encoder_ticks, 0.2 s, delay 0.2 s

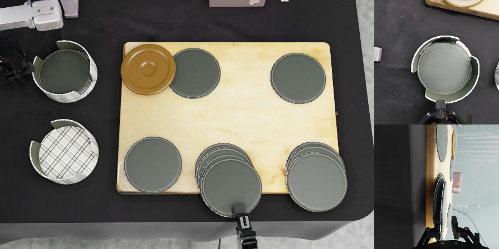R joints -53 71 -28 -120 -33 34 -49, 249 -273 53, 94 19 -27, 26 5 96, 19. L joints -72 30 83 -66 -16 45 -59, 512 128 44, 7 -25 -97, -96 -27 0, 0. Camera 157 -201 873, 29 3 -96, 3 -100 -2
1446,2852,1733,683,1674,2434,1496,19,1229,2384,2995,1293,1865,2558,1379,0

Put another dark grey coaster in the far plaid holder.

1419,2901,1765,633,1711,2462,1490,0,1229,2384,2995,1293,1865,2558,1379,0
